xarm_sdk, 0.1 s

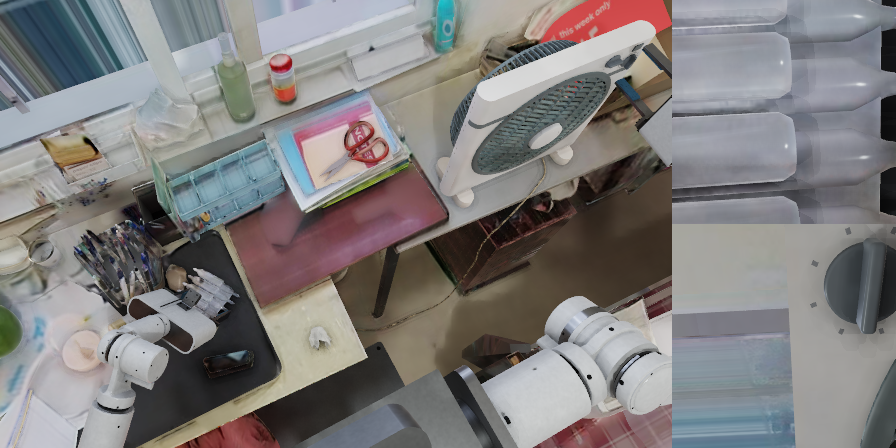R 397 -817 421, 100 -1 0, 0 5 -100, 85. L 471 115 39, 28 -47 -84, -86 -51 0, 91. Camera 62 -8 1217, 35 -18 -92, -45 -89 0
right.set_servo_cartesian([397.1, -817.5, 420.7, -89.8, 3.1, -90.3])
right.set_gripper_position(770)
left.set_servo_cartesian([470.9, 115.5, 38.6, -179.8, -32.9, -59.3])
left.set_gripper_position(826)

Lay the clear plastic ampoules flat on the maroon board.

right.set_servo_cartesian([397.1, -817.5, 420.7, -89.9, 3.1, -90.3])
right.set_gripper_position(765)
left.set_servo_cartesian([468.3, 109.0, 50.4, -179.8, -33.2, -59.4])
left.set_gripper_position(747)
